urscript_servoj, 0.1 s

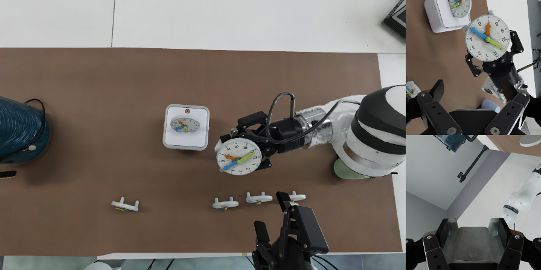R joints 6 10 3 -115 84 86 17, 488 -52 333, -28 96 -4, -75 -24 -61, 69. L joints 23 -11 -87 -100 30 118 -147, 382 -122 394, 67 -1 -75, 72 -27 64, 88. Camera 467 7 765, 14 -1 -99, 0 -100 1
servoj([0.0967, 0.1692, 0.0497, -1.9995, 1.4593, 1.4996, 0.2937]) # right
rq_move(54) # right
servoj([0.3992, -0.1911, -1.5129, -1.7374, 0.5166, 2.0663, -2.5712]) # left
rq_move(0) # left

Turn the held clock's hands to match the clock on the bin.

servoj([0.0772, 0.1928, 0.0458, -1.9787, 1.4774, 1.4342, 0.2568]) # right
rq_move(114) # right
servoj([0.4233, -0.1717, -1.5188, -1.6888, 0.5070, 2.0721, -2.5763]) # left
rq_move(1) # left
